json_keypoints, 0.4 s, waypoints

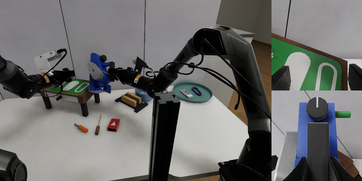R 436 52 216, 72 69 4, 57 -57 -59, 20. L 448 250 207, 90 -34 -29, -24 -92 32, 61. Camera -224 70 498, 85 -16 -50, -18 -98 0
{"right": {"points": [349.7, -30.8, 211.0, 425.0, 63.2, 227.8, 447.9, 40.7, 204.2]}, "left": {"points": [340.8, 290.7, 241.8, 438.5, 213.1, 220.1, 458.0, 287.3, 193.8]}}

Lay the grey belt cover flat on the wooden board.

{"right": {"points": [349.3, -30.2, 211.9, 431.1, 57.6, 222.4, 442.4, 46.1, 210.6]}, "left": {"points": [308.7, 237.9, 258.3, 413.3, 167.3, 246.5, 423.6, 236.8, 204.6]}}
